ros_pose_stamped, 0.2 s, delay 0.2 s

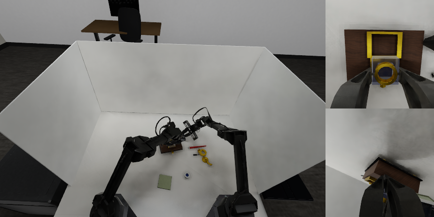R 474 -95 47, -14 71 -69, -79 -49 -35, 0. L 403 -25 65, 26 8 -96, 21 -98 -2, 44. Camera -114 69 943, 70 -3 -72, -1 -100 3
right_pose: {position: {x: 0.4737, y: -0.0954, z: 0.0469}, orientation: {x: -0.832, y: 0.388, z: 0.233, w: 0.321}}
right_gripper: {position: 0.0000}
left_pose: {position: {x: 0.4028, y: -0.0252, z: 0.0649}, orientation: {x: -0.986, y: -0.101, z: -0.134, w: 0.025}}
left_gripper: {position: 0.0440}

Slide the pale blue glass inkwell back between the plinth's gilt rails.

right_pose: {position: {x: 0.4715, y: -0.0898, z: 0.0471}, orientation: {x: -0.836, y: 0.380, z: 0.234, w: 0.320}}
left_pose: {position: {x: 0.4024, y: -0.0254, z: 0.0637}, orientation: {x: -0.986, y: -0.100, z: -0.133, w: 0.026}}
left_gripper: {position: 0.0590}
